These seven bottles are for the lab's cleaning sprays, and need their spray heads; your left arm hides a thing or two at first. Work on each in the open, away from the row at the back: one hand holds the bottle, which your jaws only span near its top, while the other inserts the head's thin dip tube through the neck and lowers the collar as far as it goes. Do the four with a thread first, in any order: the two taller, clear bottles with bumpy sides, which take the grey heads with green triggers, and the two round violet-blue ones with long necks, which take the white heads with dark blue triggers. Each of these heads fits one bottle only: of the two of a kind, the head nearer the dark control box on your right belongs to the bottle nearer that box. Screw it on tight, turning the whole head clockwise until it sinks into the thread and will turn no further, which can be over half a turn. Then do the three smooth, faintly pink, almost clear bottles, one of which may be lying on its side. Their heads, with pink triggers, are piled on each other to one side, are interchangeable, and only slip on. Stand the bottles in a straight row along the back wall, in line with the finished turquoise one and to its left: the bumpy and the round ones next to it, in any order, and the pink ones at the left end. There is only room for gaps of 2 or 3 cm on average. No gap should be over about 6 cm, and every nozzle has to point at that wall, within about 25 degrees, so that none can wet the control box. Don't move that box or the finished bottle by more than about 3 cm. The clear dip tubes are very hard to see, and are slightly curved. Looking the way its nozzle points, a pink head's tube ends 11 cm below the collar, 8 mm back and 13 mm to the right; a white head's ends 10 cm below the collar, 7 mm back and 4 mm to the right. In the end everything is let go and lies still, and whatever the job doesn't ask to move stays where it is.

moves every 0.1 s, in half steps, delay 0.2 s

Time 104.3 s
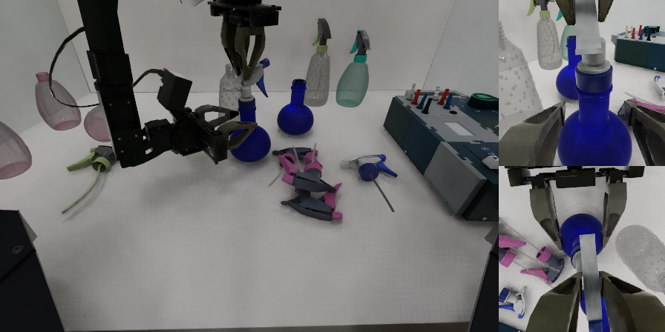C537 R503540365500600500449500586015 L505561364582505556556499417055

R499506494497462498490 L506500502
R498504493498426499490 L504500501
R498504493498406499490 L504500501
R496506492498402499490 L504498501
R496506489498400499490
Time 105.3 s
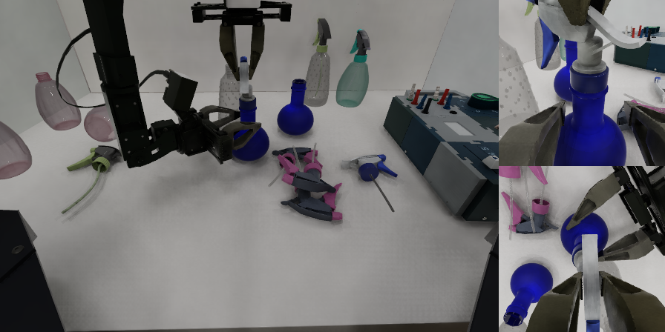C537 R502540365500600501401500485014 L506561364583505556556499417055

R503522490497494498490
R506522489496496495490
R506520489496498495490 L499500502500500500460
R506520489495498496490 L499500502500500500460
R504520488495498496490 L501500498500502500460
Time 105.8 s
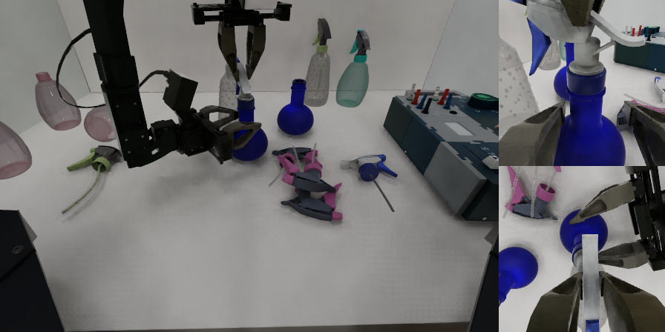C537 R502540365499600502403499475014 L506561365582505557557499418042

R506520489496498495490 L508500489500506500472
R506520489496498495490 L508500489500506500472
R506520489496498495490 L507500490500504500472
R506522489496498495490 L507500490
R506526489496498495490 L507502490
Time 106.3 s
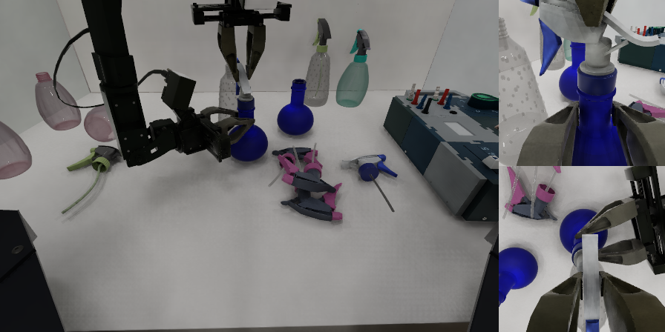C537 R502540365499600501403499475014 L505561366582505557558499418028

R506524489495528496490 L506500492
R506526492495558496490 L506500492
R506526492495574496490 L506500492
R505524494495578496490 L506500495
R505526494495580496490 L505500496
R503526492494580495490
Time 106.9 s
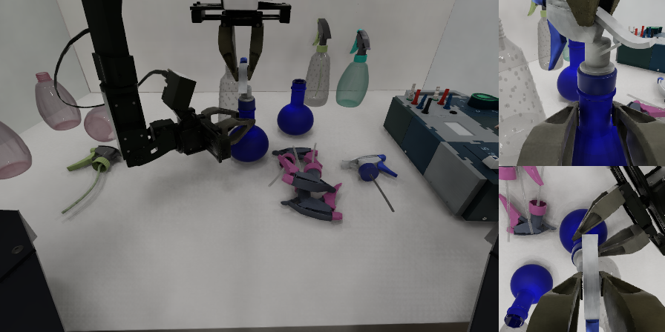C537 R502540365499600502402499517014 L505561365582505557557499418028

R503526492492580497490
R502524494495578496490
R500524493495550496490
R499524492494520498490
R496524492494506498532
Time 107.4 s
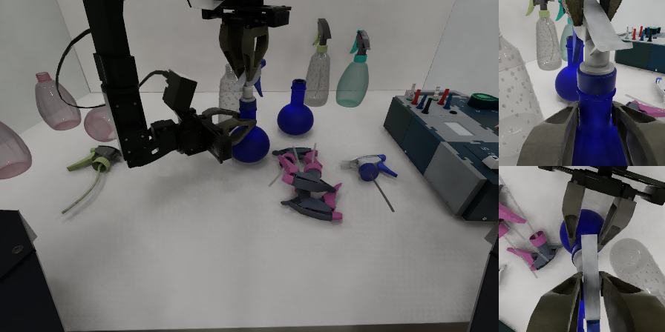C537 R503540365500600501427499569014 L506561365582505556557498418028

R497524490494504498532
R498518493497502498524 L498500503
R498508496498500499506 L482500517500494500490
R498506496 L480502520500492500490
R498502496 L481500518500494500490
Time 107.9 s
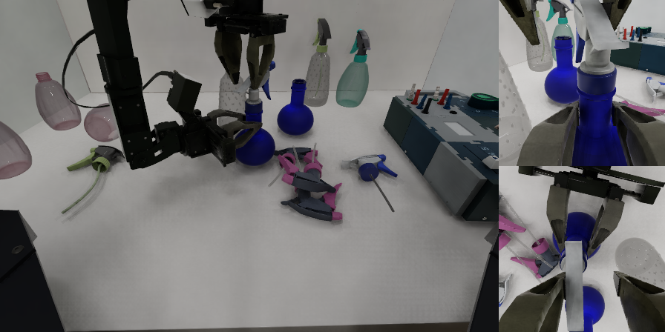C537 R503543365501600499429501571044 L508561362585505553553498415028

R497500498 L482500517500494500490
R497488498 L482500517500494500490
R497474498 L484500515500494500490
R497462500 L489500512
R495452504
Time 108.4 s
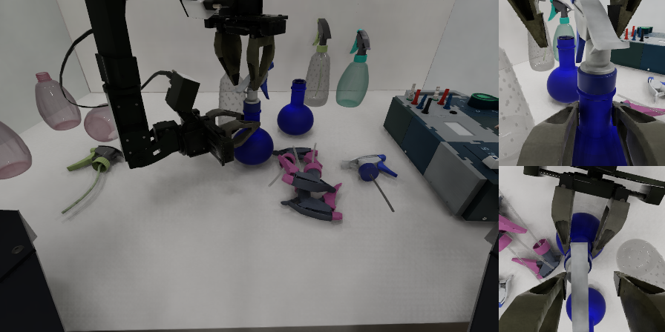C537 R503543364503600497429504571044 L505561365583505556556499417028

R495448506 L510500490
R495448506505500504500 L510500490
R494450508506500505500 L509500492
R494454508506500505500 L508500493
R494454508506500505500 L504500495
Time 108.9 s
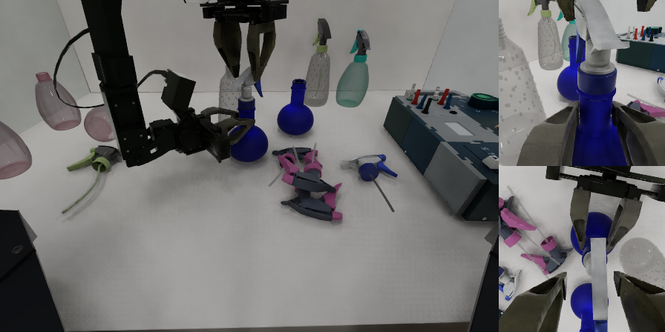C537 R504538363504600496429505570044 L505561365582505556556499417028

R494456508506500505500
R494456508506500505500
R497460508506500505500
R495466506505500504500
R495470506505500504500
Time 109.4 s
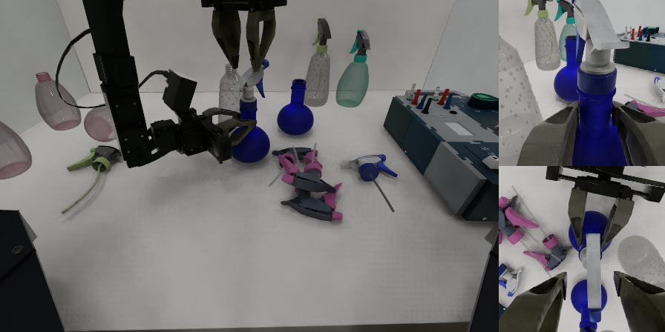C537 R503535363503600497429505570044 L506561365583505556556498417028

R497474508505500504500
R495474506506500505500
R496474509506500505500
R496480505
R498488503
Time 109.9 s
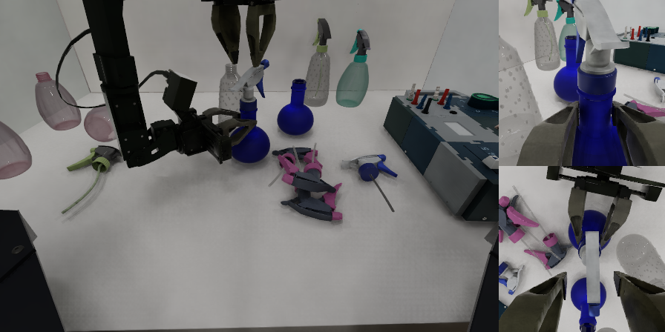C537 R503532364502600498429503570044 L506561365583505556556498417028

R499494502
hold
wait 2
R499490502502502501500 L498496503
R500482500 L494490508
R502478504505508506500 L475480514500496500490
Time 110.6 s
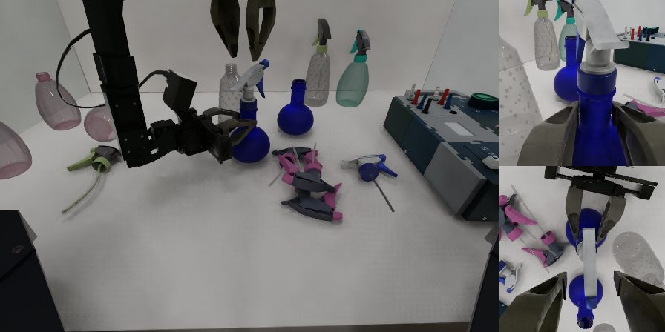C537 R503530364501600499429501571044 L506561364583505555555498417028

R505476504507514510500 L456470519500490500490
R509488504510518513500 L431464519501486498490
R514506505510522513500 L420462513501484498490
R516516505509522512500 L420466507503484500490
R518518506509522514500 L420468510503482500490
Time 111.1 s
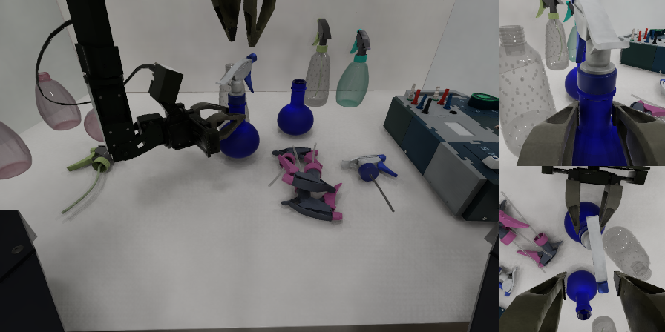C537 R502525365493600507437490577044 L497557366580505560560497420028

R518520506511524516500 L418468513503482500490
R517520508509524514500 L422472514503482500490
R517522508508522516500 L426476532502482501490
R518524509510524517500 L432480547502482501490
R520526507508522516500 L440482550502482501490
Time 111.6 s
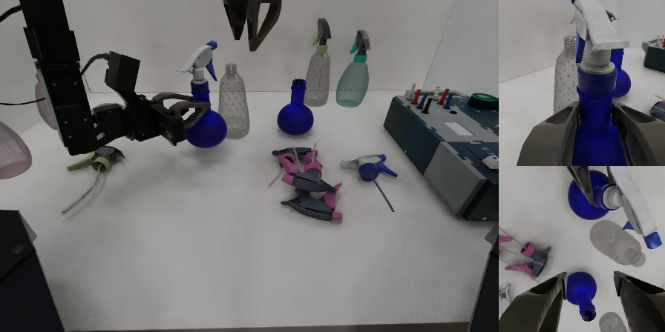C537 R504527367481596520454474585044 L479552370571505570570498429028

R518524506506522515500 L448484559502482501490
R515524504506522515500 L456484572503484500490
R516526505505522516500 L456484582503482500490
R516524505503516510500 L466488562503486500490
R518524506502516511500 L468486563504486501490
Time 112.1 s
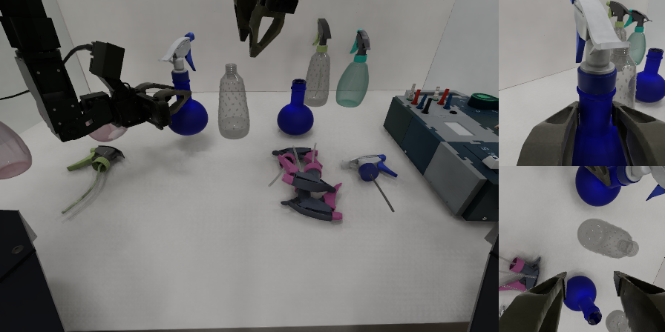C537 R505528369472591531472462588044 L470551382562506578578497438028

R518524503505518514500 L463484572504486501490
R518526506505522516500 L455482584504482501490
R516522505502516511500 L462482564503486500490
R518524503503516512500 L471482566503486500490
R519526504504520518500 L473484577504482501490
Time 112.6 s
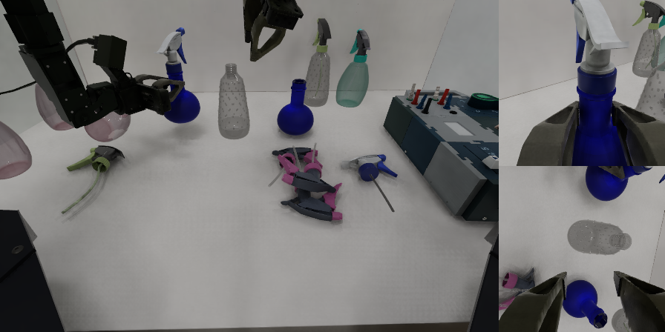C537 R506529370466586539487455588044 L464551395555506583583497445028

R518528506504522518500 L472482584504482501490
R520528507503522520500 L492490584504480501490
R518528506503522522500 L511500583503480500490
R519530504503522520500 L523506572501484498490
R519530504503522520500 L537508568500486500490
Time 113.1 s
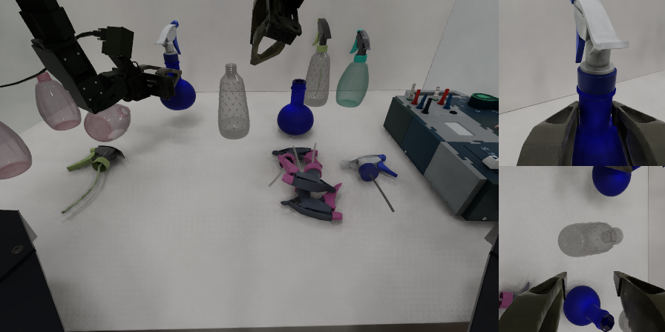C537 R507531372459577549508450586044 L463550411543505590590498457028

R518530506503520520500 L541510568502484501490
R518528506502518521500 L547510568502484501490
R515532506501522526524 L547508570503484500490
R512536507502524531524 L542508574503486500490
R506540505501524536513 L526504572503488500490
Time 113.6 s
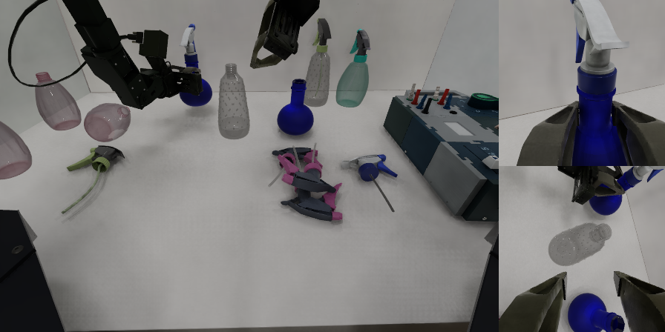C537 R508532374454567558528449581054 L472554423534506594594498466028

R505550504501520536500 L515500566503494500490
R502552504501518536500 L505496556
R502552504498518536500 L500494550
R503552502498518536500 L497492540
R503550502497516538500 L492494534
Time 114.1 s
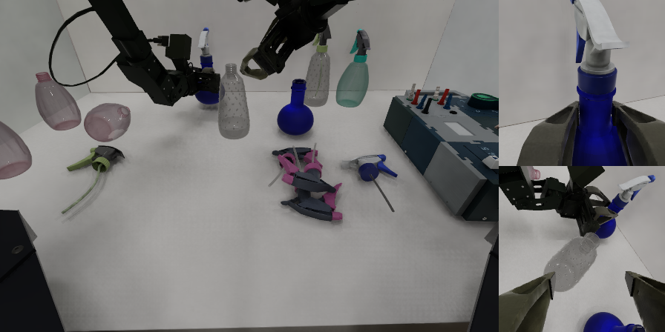C537 R506535376444546569557461572067 L477558434531506595595498469028

R504550501497514538500 L490502523
R504550501496514539500 L488502519
R508546496496508522500 L488496516
R510542497497508520500 L489490514
R508542496496506522500 L488494513
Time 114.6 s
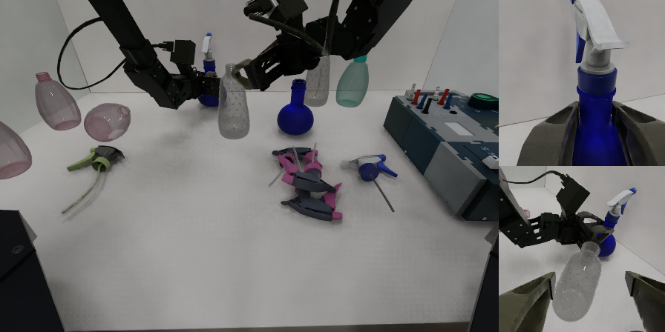C537 R503538378440528575572479566067 L477561436531506595595498469028

R510542497495506524500 L488496513
R508542496496506525500 L486496512
R507540498498506526500 L487496510
R507536498497504518500 L486496509
R506528499499504512500 L487494510
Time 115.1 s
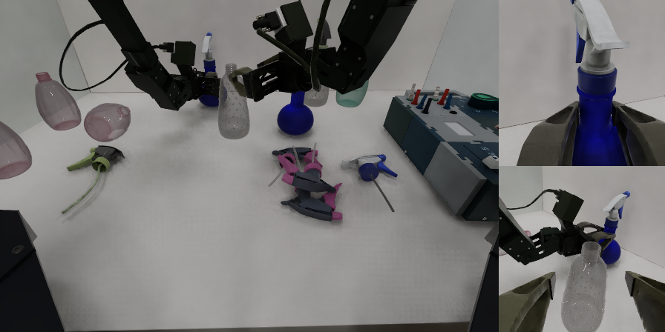C537 R503542379438515577578495563067 L477561437531505595595498469028

R506526499498502509500 L488496509
R505524496496502505500 L486494512
R505524496 L488496509
R506524495 L490496507
R506526492 L492498504
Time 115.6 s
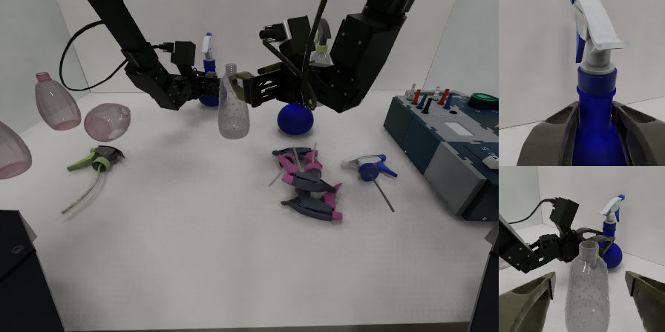C537 R503543380439510578579499562067 L477561437531505595595498469028

R505522494 L496498502
R504518495
R504512495
R502508497
R502504497
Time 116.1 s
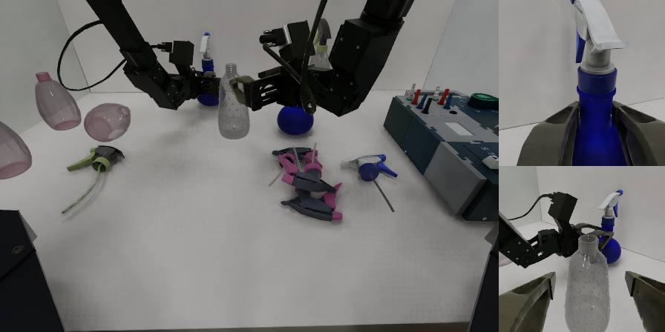C537 R503545379439511578579499562067 L476561438530505595595498470028

R502506497
R502504497
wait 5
L502498501500500500529
L502498501500500500529
L503496500500500500524
L502498501500500500505
hold
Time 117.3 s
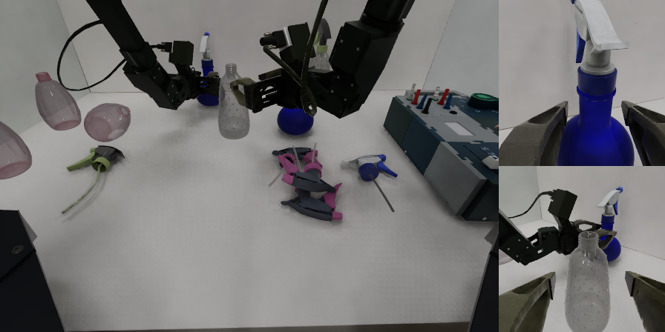C537 R503545379439512578579500562067 L476561438530505595595498470055

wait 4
L500498500
L500494500
L502490497
L501486496
L495482484
L492478471
L486474455
L481476438
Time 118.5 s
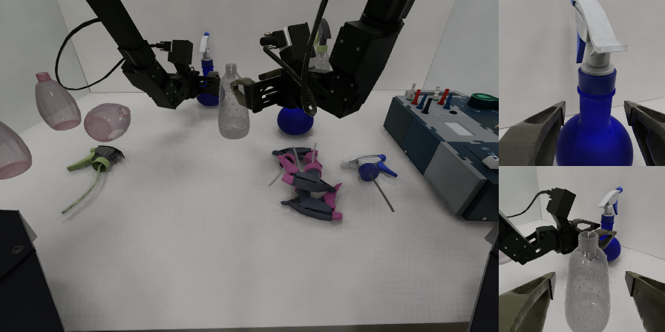C537 R503545379439512578579500561067 L475560436530506595595498470055

L479478427496500502490
L473478422490498503490
L469490422481498506494
L467496423473496510500
L462506427463494512500
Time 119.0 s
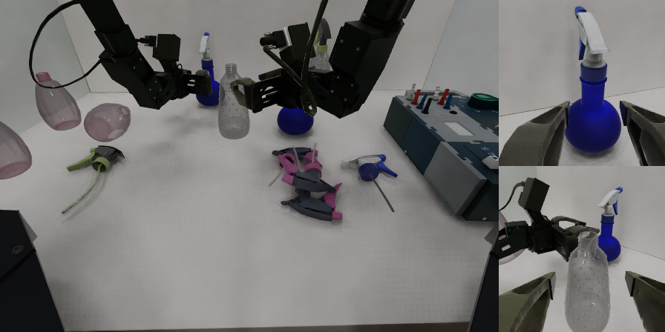C537 R503545379439512578579500561067 L470555420529513595596499471046

L460514430458494513500
L457516428458494513500
L453520422455492514500
L451520418455492514500
L452520417455492514500
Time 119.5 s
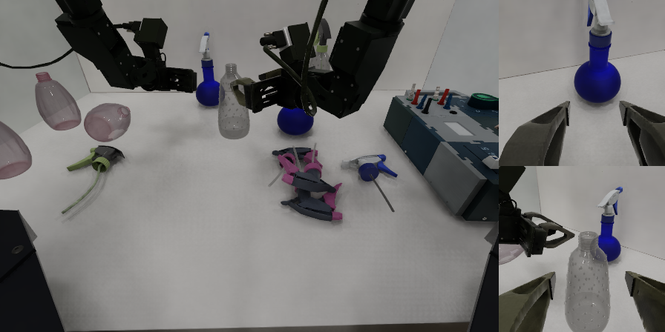C537 R503545379439512578579500561067 L462556405522543588597500475046

L452522414454492511500
L452524414454492511500
L467520438467494508500
L467520438468494506500
L461522428464494508500
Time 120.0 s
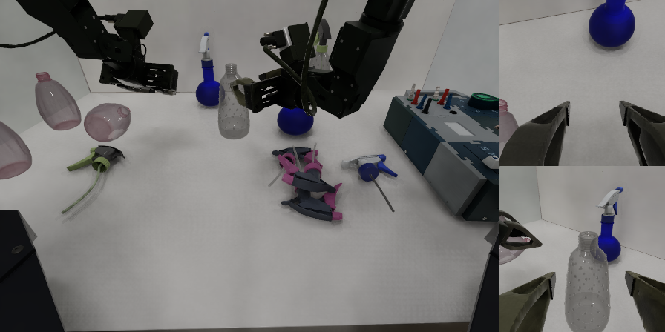C537 R503545379439512578579500561067 L453558391514567572598502480046

L469518442471494506500
L465518436468492506500
L461520426462492507500
L468520439469494504500
L467520438468492503500
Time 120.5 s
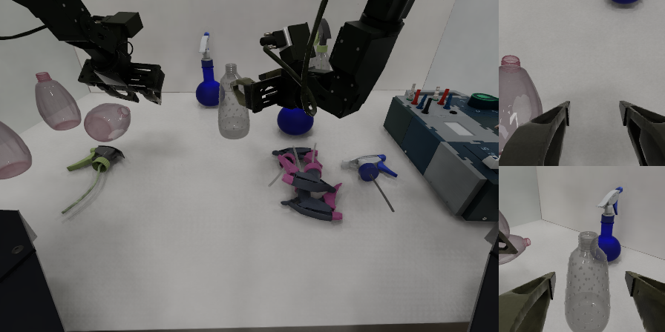C537 R503545379439512578579500561067 L447560380508581558598503482046

L462522424461490506500
L472518441469492504500
L467520438466494505500
L465520429462492504500
L472516444470490503500
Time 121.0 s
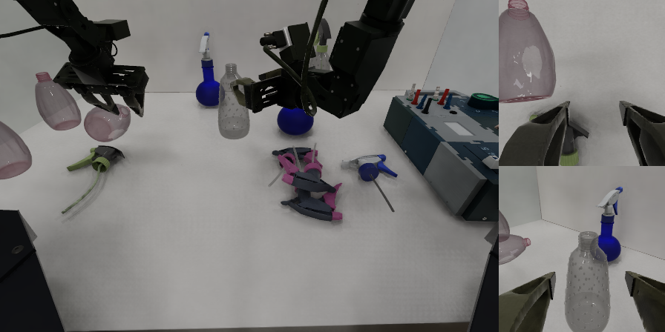C537 R503545379439512578579500561067 L441562369503592539599502487046

L476514449472490501500
L476514449472492501500
L476514449470492500500
L482510467480494500500
L488508473483494500500
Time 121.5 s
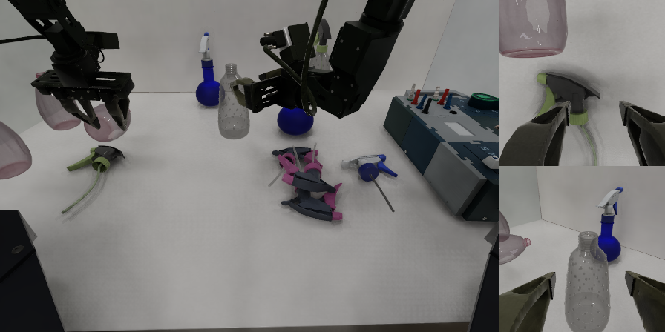C537 R503545379439512578579500561067 L435563358500598519600501492046

L488510473483494500500
L488510473483496500500
L488510476484496501500
L488512476484496501500
L492512481487496500500
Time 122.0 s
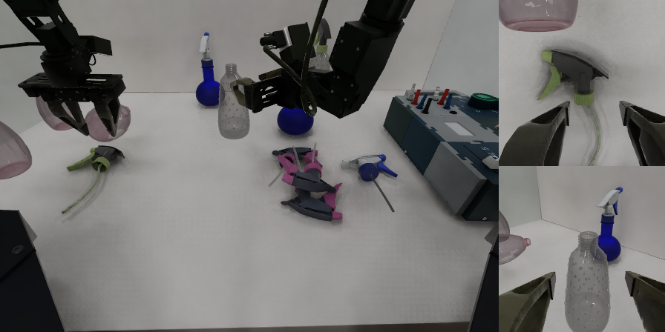C537 R503545379439512578579500561067 L433563354500600509600500495046

L492514481487496500500
L491512478487496500500
L493514480487496500500
L495514484490496500500
L496512489494496501500
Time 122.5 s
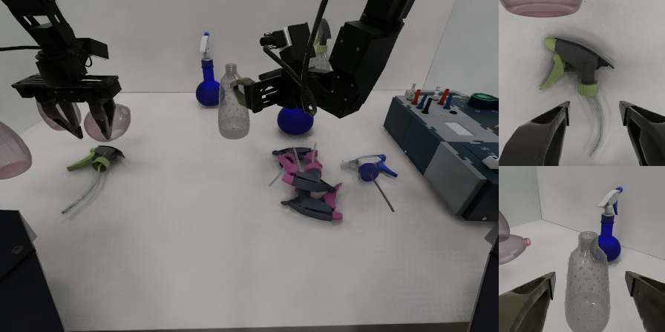C537 R503545379439512578579500561067 L432563351500600503600500497046

L497512490
L497512490
L497512490
L499508492
L499506494
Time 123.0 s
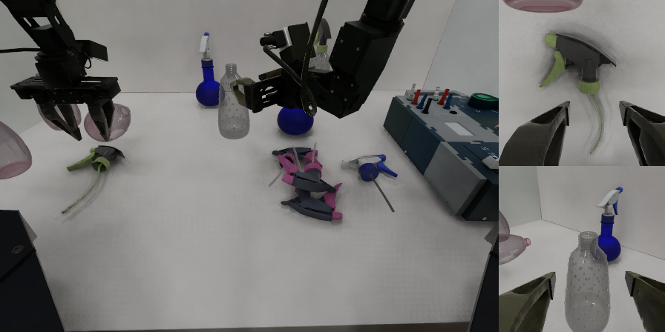C537 R503545379439512578579500561067 L432564350500600502600500498046

L499504494
L500502497
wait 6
R496504505 L498508499
R492504511 L498516499
R480514523 L499532502
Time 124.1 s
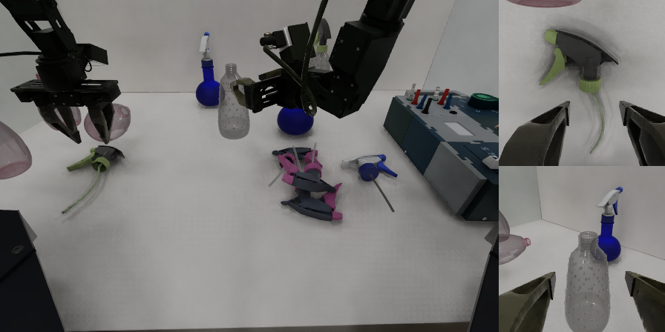C537 R503546379439512578579500562067 L431565350500600501600500499046

R470518537 L497544500500502500500
R464520545 L497550500
R461522548 L497554500
R466518542 L499546502
R469514534 L500536500
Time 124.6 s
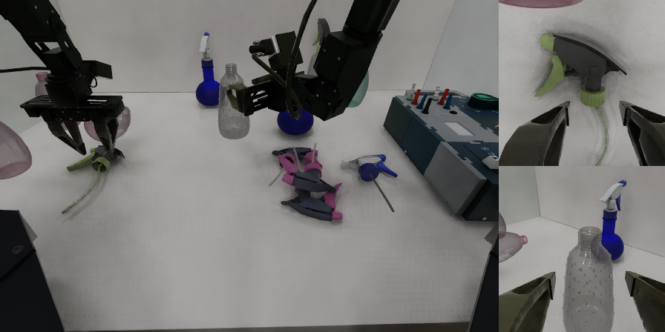C537 R498550385439513578579500562067 L431574350499600501600501498046

R481508526 L500522503
R486504519 L500514503
R490498513 L502506504
R493494510 L501502506
R494492508 L502500504
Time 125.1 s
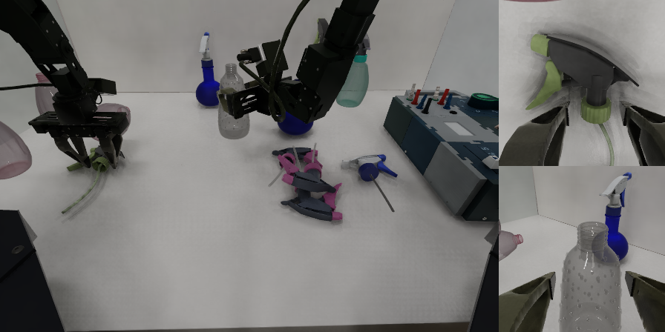C537 R495554389439514578579500562067 L430579350499600500600501499046

R494492508 L502500504
R495494506 L502500504
R495494506
R496496505502500501460 L500498503501502498460
R496496505502500501460 L502500501501502498460
R499498502502500501460 L500500503500500500468
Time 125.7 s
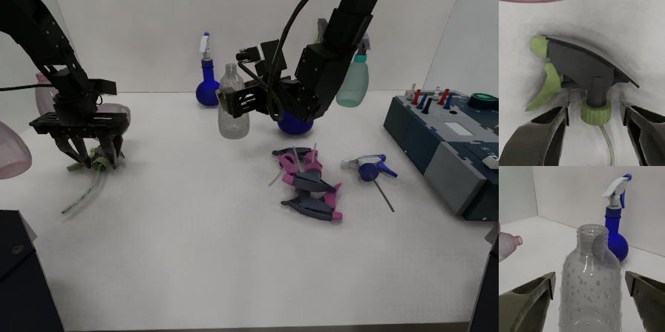C537 R494553390439513578579500562056 L431579350500600501600500498029

R499498502502500501460 L500498503500500500475
R500498500500500500460 L499500502500500500475
L500500500500500500475
R500490500 L500494500
R499480502 L500488500
R500468500 L500472503
R500454500 L500458503
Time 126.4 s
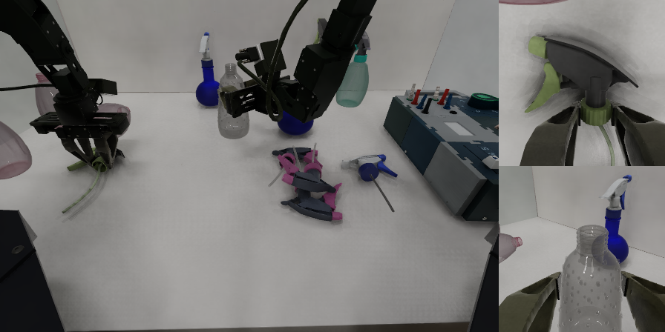C537 R494553390439513578579500562055 L431579350500600500600500497025

R501454498 L499454504
R501464496 L499452502
R504478495 L499462502
R504484495 L499470502
R504490495 L498482499
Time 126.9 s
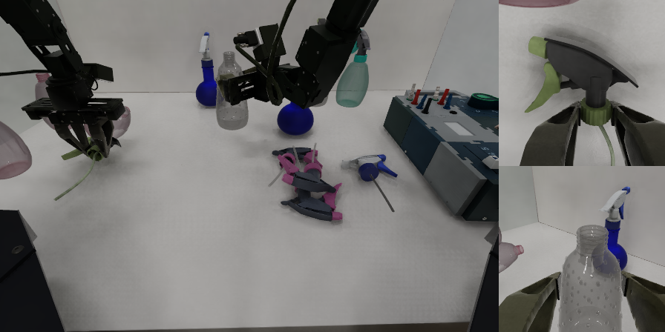C537 R494547391439512578579500562055 L431571350500600500600500497025

R505490496 L500490500
R504492495 L499494502
R504490495 L499494502
R502492497 L500494500
L499494502
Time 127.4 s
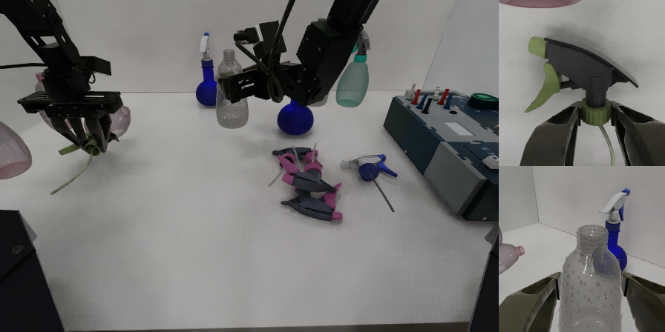C537 R494546390439512578579500562055 L431569350500600500600500497025

L500496500
hold
hold
hold
hold
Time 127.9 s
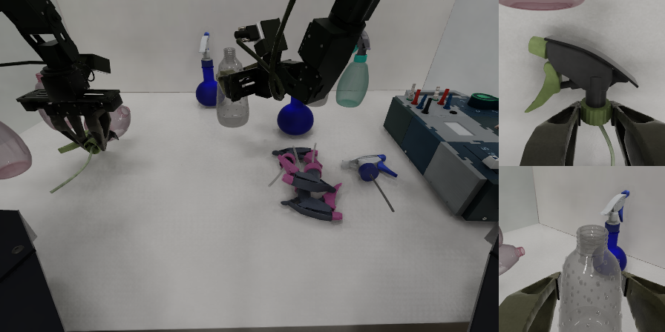C537 R494545390439512578579499562055 L431569350500600501600500497025

R502500491500496500490 L501490498
R503500480502494501490 L501480498
R512500454502488501490 L507466500507506500490
R517502433502482501490 L512456501513510502490
R516502452500488500490 L513470502510508503490
R520506453500488500490 L522476501515514504490
R521510438500484500490 L526474502520518503490
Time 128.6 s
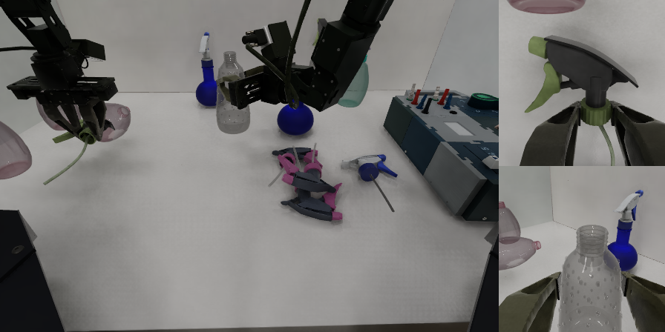C537 R495545380432512572572499569055 L431562351499600507600501495025

R522510444500486500490 L526476505520518503490
R518518453500488500490 L532474504526520502490
R518526459500490500490 L536470505532522501490
R515536474498494499490 L544464508537526500490
R514548485 L545464506538526499490
